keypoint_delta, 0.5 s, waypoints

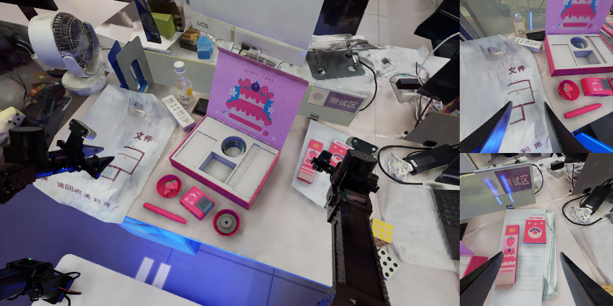R 326 603 330, 40 59 70, 85 4 -52, 85. L -364 585 357, 47 64 60, 79 0 -61, 47. Camera 756, 0 85 52, 100 0 0

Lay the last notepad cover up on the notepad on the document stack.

R499498499495500502502502497 L500500500504500497497500503
